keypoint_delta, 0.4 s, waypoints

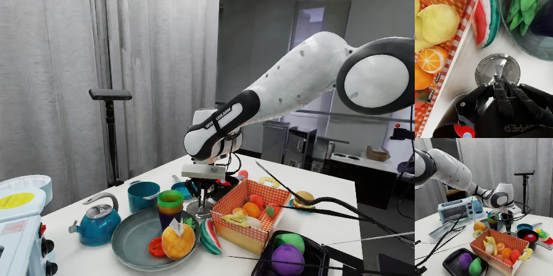R 3 435 685, 0 100 0, -100 0 9, 12. Camera 472, 1 26 96, 100 -5 0

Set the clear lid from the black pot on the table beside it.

R497509505487499501511499498
